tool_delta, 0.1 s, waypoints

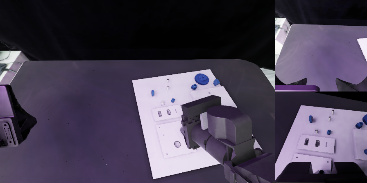R 164 458 138, -22 70 68, 95 -1 32, 9. L -258 277 97, -8 68 73, 100 2 9, 73. Camera 491, 1 84 55, 100 -1 0

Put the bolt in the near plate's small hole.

R500501497500499499516 L500500500500500500500
